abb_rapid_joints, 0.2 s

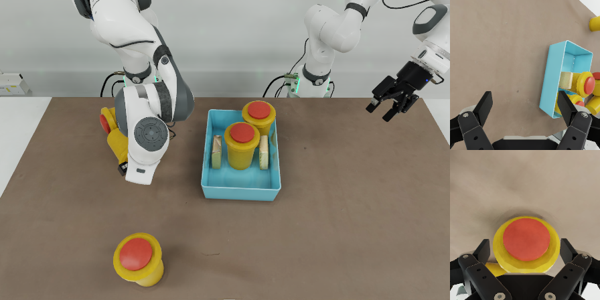R joints 16 31 1 -82 -11 86 -19, 562 -275 99, -38 -30 -88, 63 -78 -1, 87. L joints -64 -54 63 -136 22 127 -23, 494 427 245, 32 -50 -81, 12 -82 56, 88. Camera 1077 -23 868, -59 1 -81, 0 100 1
T_ROB_R: MoveAbsJ [15.6,31.3,1.2,-82.1,-11.1,86.2,-18.7], vmax, fine, tool0;
T_ROB_R: g_MoveTo 87.5;
T_ROB_L: MoveAbsJ [-63.7,-54.3,62.9,-136.0,21.7,126.8,-23.4], vmax, fine, tool0;
T_ROB_L: g_MoveTo 87.6;

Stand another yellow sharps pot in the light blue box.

T_ROB_R: MoveAbsJ [14.8,28.8,1.0,-91.0,-11.3,93.3,-18.0], vmax, fine, tool0;
T_ROB_R: g_MoveTo 87.6;
